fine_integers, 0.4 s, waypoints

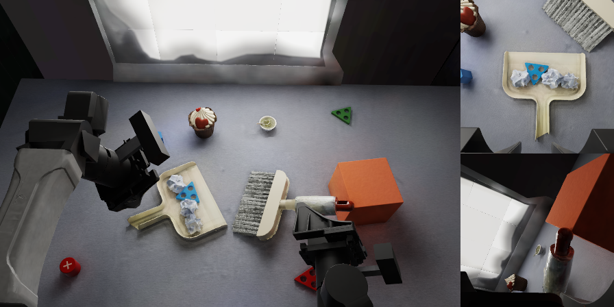R 436 -138 102, 98 -13 -14, -19 -43 -89, 57. L 483 189 112, 22 -40 -89, -90 -43 -2, 37. Camera 154 7 771, 54 -1 -84, -3 -100 0
43629,-13813,10170,-16292,11619,-15276,5681,48264,18922,11231,24121,-15235,5946,3731

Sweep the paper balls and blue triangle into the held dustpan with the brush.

43678,-13854,10116,-16278,11615,-15265,5628,48277,18950,10594,24079,-15220,5824,3780
